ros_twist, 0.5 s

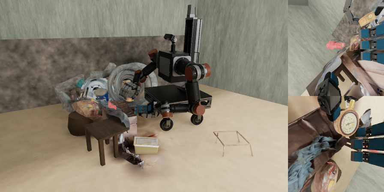R 483 23 365, 38 6 -92, -89 -26 -39, 45, tips -99 -59 140, -111 -129 142, -75 -130 133, -49 -146 130. L 455 250 307, 98 -2 21, 0 -100 -7, 87, tips -102 52 143, -125 157 144, -96 170 143, -65 182 139. Camera 943 1739 1035, -32 -88 -34, -94 34 0

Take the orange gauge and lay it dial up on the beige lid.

right_twist: {linear: {x: 0.000, y: 0.000, z: 0.000}, angular: {x: 0.00, y: 0.00, z: 0.00}}
right_gripper: {position: 0.043}
right_thumb: {thumb_x: 0.000, thumb_y: 0.000, thumb_z: 0.000}
right_index: {index_x: 0.000, index_y: 0.000, index_z: 0.000}
right_middle: {middle_x: 0.000, middle_y: 0.000, middle_z: 0.000}
right_ring: {ring_x: 0.000, ring_y: 0.000, ring_z: 0.000}
left_twist: {linear: {x: 0.023, y: -0.046, z: -0.009}, angular: {x: 0.03, y: -0.13, z: -0.02}}
left_gripper: {position: 0.089}
left_thumb: {thumb_x: 0.000, thumb_y: 0.000, thumb_z: 0.000}
left_index: {index_x: -0.001, index_y: 0.002, index_z: 0.000}
left_middle: {middle_x: 0.000, middle_y: 0.000, middle_z: 0.000}
left_ring: {ring_x: 0.000, ring_y: 0.000, ring_z: 0.000}
